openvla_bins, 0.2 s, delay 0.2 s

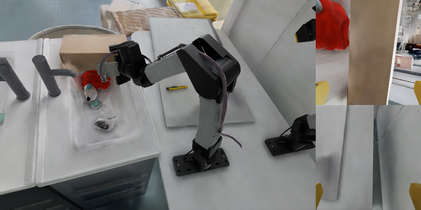R 547 -240 682, -21 15 97, 97 -12 23, 94. L -178 -174 779, -59 -34 73, -9 -87 -48, 94. Camera 663, 11 -58 -81

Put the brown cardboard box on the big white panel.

128 128 128 128 128 128 255 127 127 127 128 128 128 255
